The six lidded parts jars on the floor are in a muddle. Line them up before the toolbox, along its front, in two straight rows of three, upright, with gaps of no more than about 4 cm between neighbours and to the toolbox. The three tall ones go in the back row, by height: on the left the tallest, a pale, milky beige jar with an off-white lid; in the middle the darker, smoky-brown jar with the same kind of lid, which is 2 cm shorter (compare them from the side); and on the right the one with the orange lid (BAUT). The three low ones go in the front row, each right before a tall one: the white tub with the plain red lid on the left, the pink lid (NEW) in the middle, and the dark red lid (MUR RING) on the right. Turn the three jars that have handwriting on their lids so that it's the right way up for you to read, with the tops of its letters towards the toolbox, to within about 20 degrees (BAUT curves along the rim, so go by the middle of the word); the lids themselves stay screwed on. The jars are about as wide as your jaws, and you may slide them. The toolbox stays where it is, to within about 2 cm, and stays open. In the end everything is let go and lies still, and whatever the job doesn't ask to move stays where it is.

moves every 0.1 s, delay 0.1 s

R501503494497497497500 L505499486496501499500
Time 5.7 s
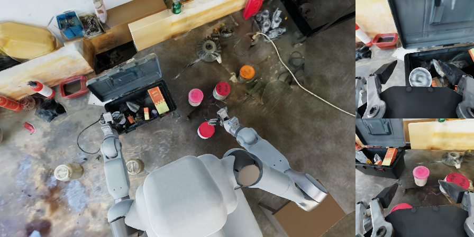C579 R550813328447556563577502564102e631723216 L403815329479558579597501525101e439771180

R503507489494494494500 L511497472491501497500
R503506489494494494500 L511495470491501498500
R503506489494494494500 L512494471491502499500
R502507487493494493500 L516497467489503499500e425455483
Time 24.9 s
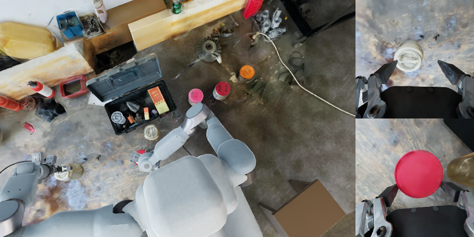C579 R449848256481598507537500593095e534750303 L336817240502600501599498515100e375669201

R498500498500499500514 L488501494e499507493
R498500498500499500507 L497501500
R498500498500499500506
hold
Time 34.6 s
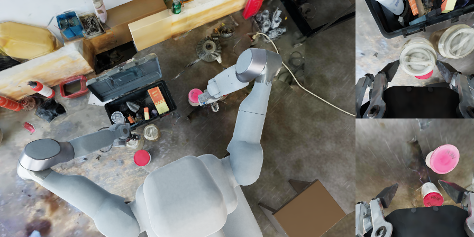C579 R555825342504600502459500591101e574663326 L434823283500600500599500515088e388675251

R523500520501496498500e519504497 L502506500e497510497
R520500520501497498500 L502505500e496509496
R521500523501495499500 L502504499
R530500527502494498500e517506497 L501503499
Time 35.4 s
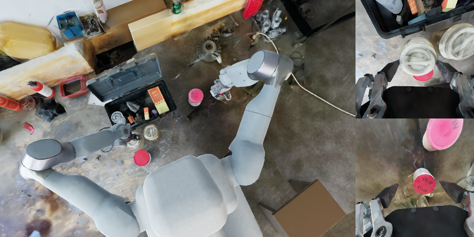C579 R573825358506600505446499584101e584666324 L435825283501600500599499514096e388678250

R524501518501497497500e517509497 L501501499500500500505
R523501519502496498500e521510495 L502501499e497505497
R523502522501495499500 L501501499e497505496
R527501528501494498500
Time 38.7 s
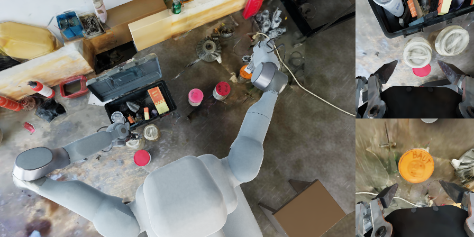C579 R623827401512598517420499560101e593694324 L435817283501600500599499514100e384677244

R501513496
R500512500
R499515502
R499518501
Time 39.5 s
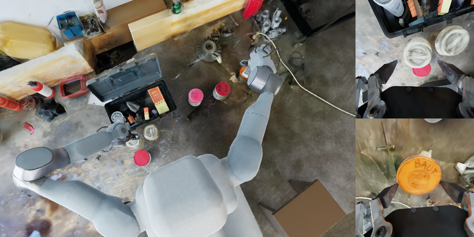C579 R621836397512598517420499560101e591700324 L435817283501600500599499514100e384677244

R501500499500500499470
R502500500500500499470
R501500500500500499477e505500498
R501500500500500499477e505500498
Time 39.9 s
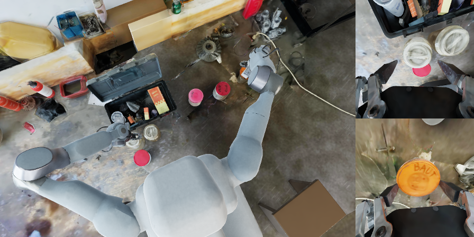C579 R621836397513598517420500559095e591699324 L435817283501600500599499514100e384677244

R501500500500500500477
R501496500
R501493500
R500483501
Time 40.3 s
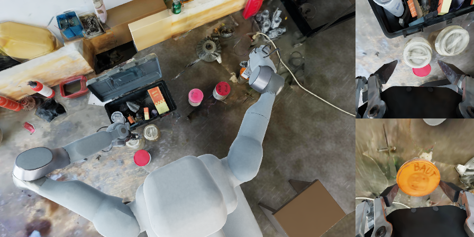C579 R621836396512598516420500559095e593697324 L435817283501600500599499514100e384677244

R500475503
R500481504
R498492503
hold
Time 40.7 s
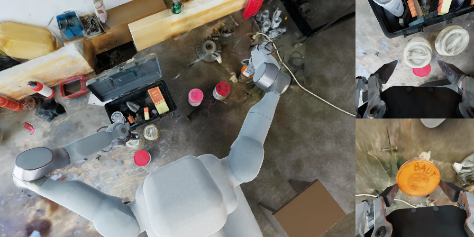C579 R621830397512598516420500560095e594692323 L435817283501600500599499514100e384677244

R501498502
R501498503
R501498503
R499498502
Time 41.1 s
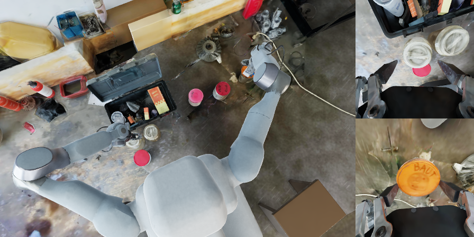C579 R621829396513598516420501559095e595692323 L435817283501600500599499514100e384677244

R499499502
hold
hold
hold
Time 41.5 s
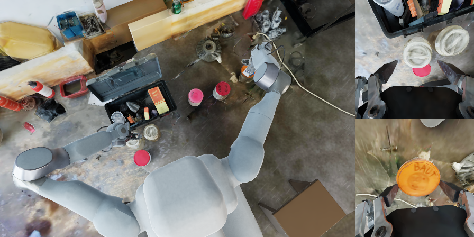C579 R621829397513598517420500559095e596691323 L435817283501600500599499514100e383676242

hold
R500500485500504500490 L487496494
R500500470500508500490 L474492488
R499501470499507501490 L476493490
R494501470499507502490 L479494491
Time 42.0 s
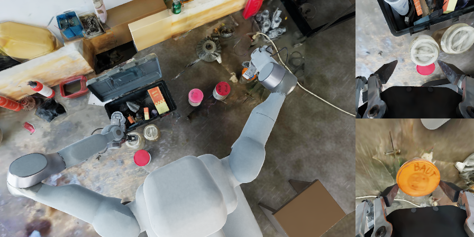C579 R622829389514598516424501565095e600686321 L427815280501600500599499515100e380675236

R493500468500508501490 L477493489
R493501461499509501490 L472493487
R493501471499506501490e518491487 L482495492
R490500473500506501490e518492487 L481497492
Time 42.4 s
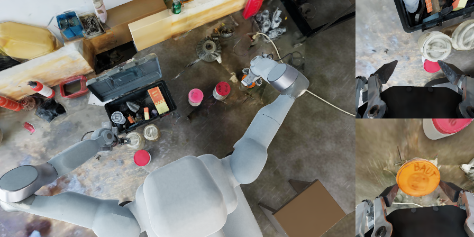C579 R621829377516598514432501573095e606681316 L418813276501600500599499515100e377672226

R486499471501508501490 L476497490e498489483
R482501463499509502490 L471497487e498487481
R488501473499506501490 L478497492
R486501475499506501490 L479499491
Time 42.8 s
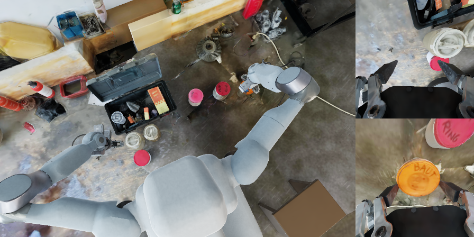C579 R617829366517598512441500580095e612678311 L409812272501600500599499514100e376669219

R482500472500508500490 L476500490
R478501464499509501490 L470501487e501488489
R483501474499506501490e512500489 L480500492e505483503
R481500477499506501490e511502490 L480500494
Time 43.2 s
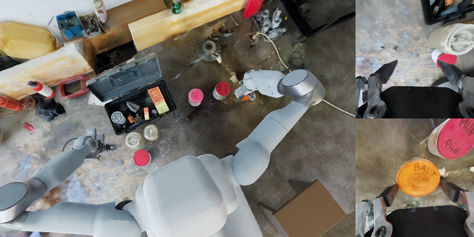C579 R611829355519598510450501587095e615677308 L401813268502600500599498515100e376667214

R476499477500508501490 L482501494
R469500471500509502490 L479501492e503489500
R478500480500505501490 L486500494e506485510
R476500481500505501490 L491499498
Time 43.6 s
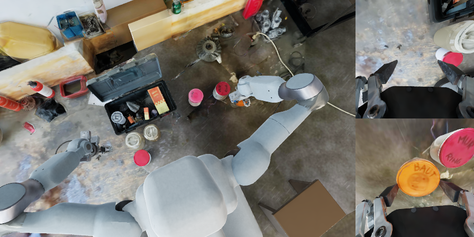C579 R603829346519598508460500591095e618677306 L394813265502600500599498514100e377663215

R473500480500508500490 L497499500
R466501474499509501490 Le507489515
R476501482499505501490 Le508487519
R475500485500505501490 L498499500
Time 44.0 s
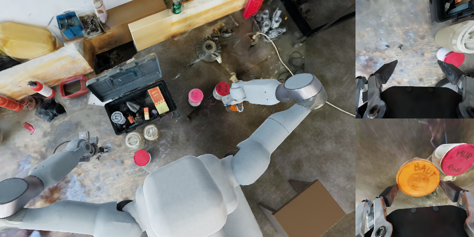C579 R593829339520598506470500595095e617679307 L394813265501600500599499514100e379660219

R471500483500508500490
R463501478499508501490 Le506492513
R474501485500504501490 Le508490516
R474500487500505501490
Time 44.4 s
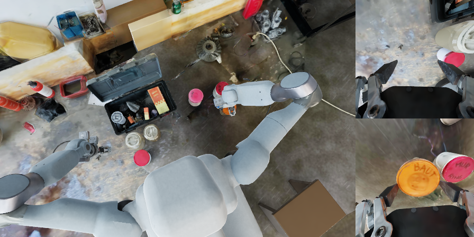C579 R583829333521598505481499598095e613680311 L394813265501600500599499514100e380658222

R470500485500508500490e469492524
R461500484499508501490e450484535
R477499491500503499490
R480500492500504499490 Le505494509
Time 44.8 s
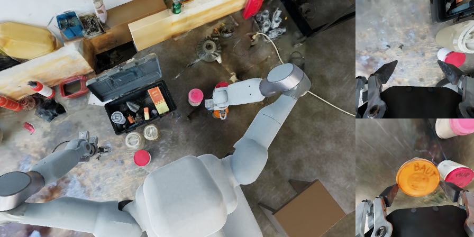C579 R571829329520598503492499600095e601678319 L394813265501600500599499514100e381657224

R472501487499508500490e463494519 Le505495509
R463500488500507500490e456494520
R478500492500504499490
R478500490499505500490
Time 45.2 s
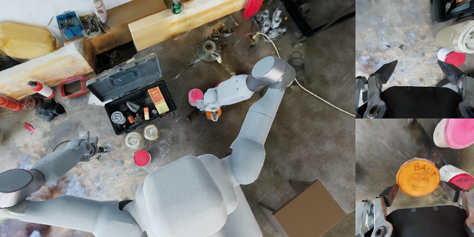C579 R560829326521598500502499600095e588676325 L394813265501600500599499514100e382656225

R471500489499508500490e471500510
R462500489500508501490e463500512
R474500495501505500490
R476501492500505500490
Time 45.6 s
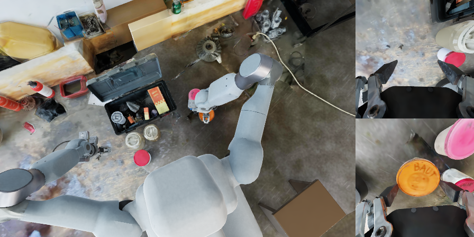C579 R548829322520598498514500599095e577677329 L394813265501600500599499514100e382656226

R471501490500508500490e470502506
R462500488500508500490e462500507
R475499494500504500490
R476500494500505500490
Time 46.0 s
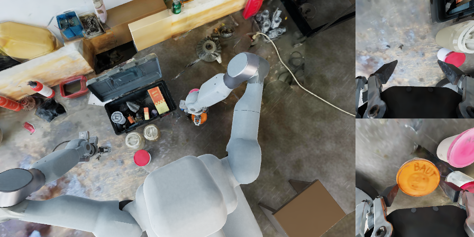C579 R537829319520598495524500597095e566677331 L394813265501600500599499514100e382656226

R471501490500508500490e465499502
R462501488500508501490e456497502
R477499495500505500490
R478500496500506499490
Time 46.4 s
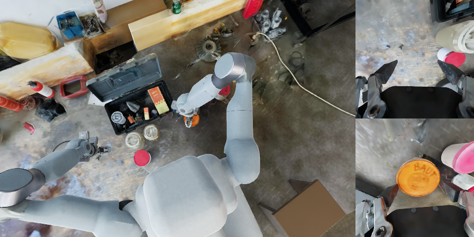C579 R525830315519598493535500594095e555677331 L394813265501600500599499514100e382656226

R470500492500508499490e465498498
R461500488500508501490e460498496
R476500495501505500490
R478500496501505500490
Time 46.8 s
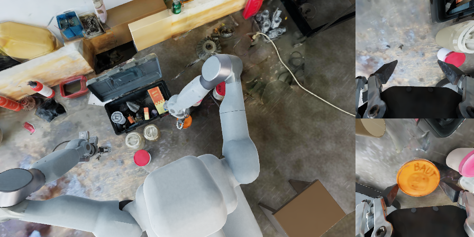C579 R514830312518598491545500589095e544678331 L394813265501600500599499514100e382656226

R470500491500508500490
R461500488500509501490
R474501494500505500490
R475501493500505500490e496515500
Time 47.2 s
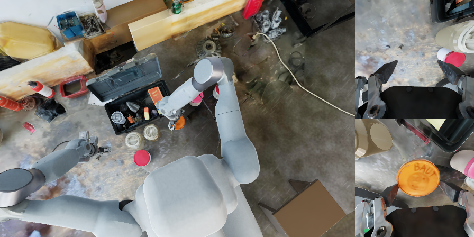C579 R502830309517598489554500584095e538680330 L394813265501600500599499514100e382656226

R471501491500508500490e498521501
R470501488499507501490
R481506493500504500490
R487510496500503500490e504524501
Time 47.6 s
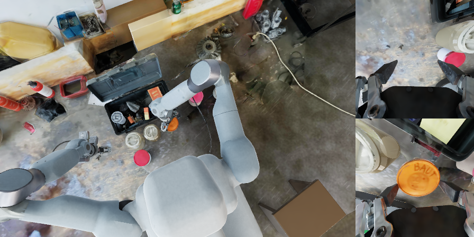C579 R493830307517598488562499579095e537687330 L394813265501600500599499514100e382656226

R493512497e512528503
R497513495
R499509496
R500506498
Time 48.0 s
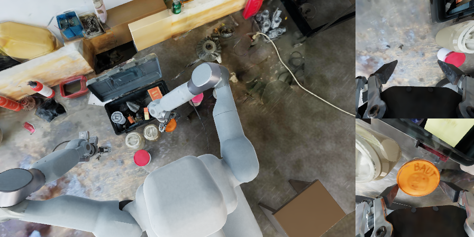C579 R491835306516598487563500578095e538694330 L394813265501600500599499514100e382656226

R499503499500500500514e507510501
R500501498500500500507e507509501
R499500496499500500506
R500500497
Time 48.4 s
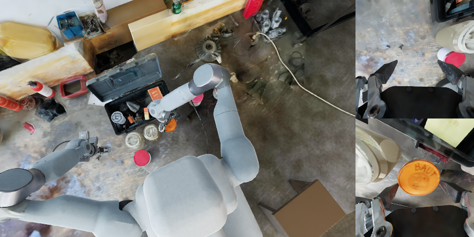C579 R491836307516598487563500578101e540696330 L394813265501600500599499514100e382656226

R501500497
R501501497
R500501498
R503497496
R505493495
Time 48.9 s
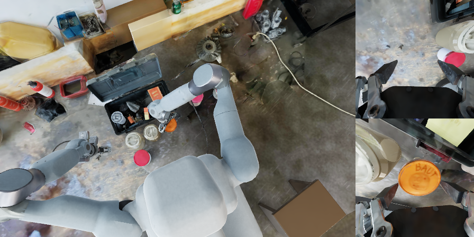C579 R491836306517598487563500578101e540696330 L394813265501600500599499514100e382656226

R504487497
R502486501e513496503
R500486502e513498502
R499489499
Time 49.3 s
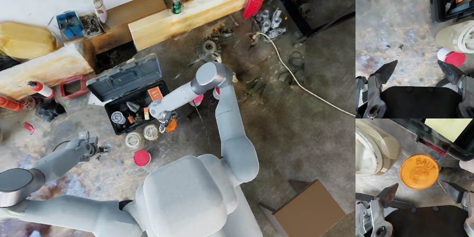C579 R492831305517598487563499578101e543694331 L394813265501600500599499514100e382656226

R500491498
R500492501
R501492502
R501491501
